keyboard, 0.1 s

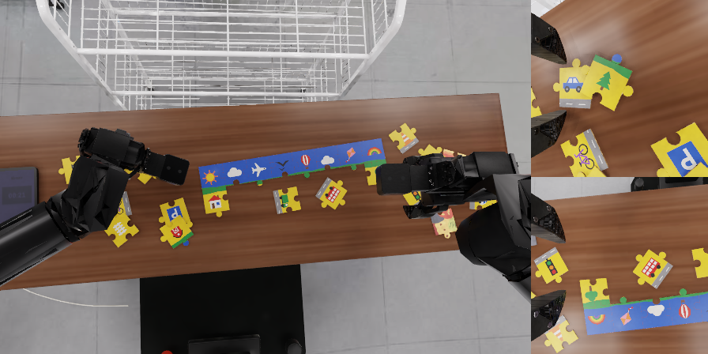R 357 789 76, -1 100 -1, -3 1 100, 61. L -237 874 137, -24 97 6, -25 0 -97, 61. Camera 929, 9 99 12, 100 -9 0

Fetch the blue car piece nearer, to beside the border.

R> x1 L> f1 x1
